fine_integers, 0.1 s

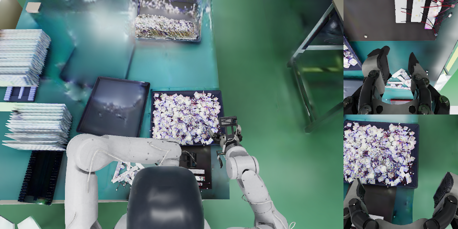R 461 -244 222, 82 12 -56, 14 -99 -2, 121. L 316 -11 79, 0 0 -100, -100 0 0, 29. Camera 79 -21 1220, 41 1 -91, 2 -100 0
46053,-24417,22233,-27039,-1763,-14265,12060,31594,-1053,7903,-22151,22250,-74,2904

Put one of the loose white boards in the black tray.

46053,-24417,22234,-27039,-1763,-14265,12060,32227,2544,7687,-22328,22076,-78,2794
